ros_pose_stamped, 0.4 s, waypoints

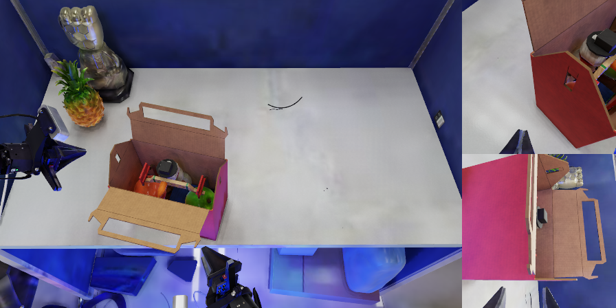R 174 23 220, 86 46 -23, 30 -8 95, 25. L 404 282 231, 42 -70 -58, -87 -50 -2, 0. Camera 4 -4 846, 52 -4 -85, -7 -100 0
right_pose: {position: {x: 0.1741, y: 0.0234, z: 0.2199}, orientation: {x: 0.473, y: 0.626, z: 0.563, w: 0.261}}
right_gripper: {position: 0.0250}
left_pose: {position: {x: 0.4038, y: 0.2822, z: 0.2314}, orientation: {x: 0.768, y: -0.449, z: 0.401, w: 0.220}}
left_gripper: {position: 0.0000}

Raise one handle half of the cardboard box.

right_pose: {position: {x: 0.1769, y: 0.0334, z: 0.2200}, orientation: {x: 0.473, y: 0.623, z: 0.564, w: 0.265}}
right_gripper: {position: 0.0264}
left_pose: {position: {x: 0.3975, y: 0.2785, z: 0.2325}, orientation: {x: 0.768, y: -0.447, z: 0.395, w: 0.233}}
